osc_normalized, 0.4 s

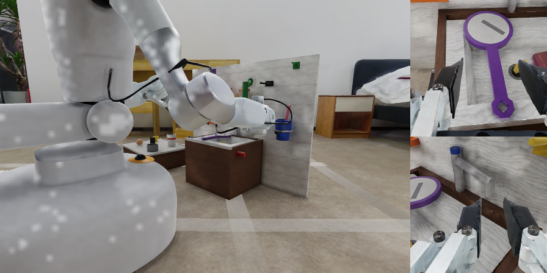R 615 -94 294, 68 69 -25, 71 -70 0, 19. L 477 81 310, 81 -4 -58, -1 -100 4, 51. Camera -212 -768 448, 62 76 -18, 77 -63 0

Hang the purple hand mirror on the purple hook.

[0.000, 0.003, 0.005, 0.000, 0.000, 0.000, 0.61, 0.038, -0.052, -0.092, 0.024, 0.051, 0.067, 0.11]
